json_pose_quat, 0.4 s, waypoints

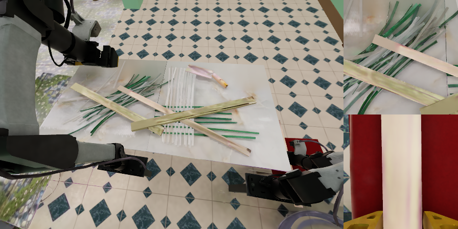R 208 -530 -229, 47 4 -88, 6 -100 -1, 29. L 277 361 315, 49 3 -87, 2 -100 -2, 94. Camera -55 36 619, 46 14 -88, 16 -98 -7
{"right": {"position": [0.208, -0.530, -0.229], "rotation": [0.015, -0.970, -0.030, -0.241], "gripper": 0.029}, "left": {"position": [0.277, 0.361, 0.315], "rotation": [0.012, -0.967, -0.006, -0.253], "gripper": 0.094}}

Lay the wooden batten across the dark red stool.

{"right": {"position": [0.209, -0.525, -0.240], "rotation": [0.020, -0.971, -0.036, -0.234], "gripper": 0.000}}
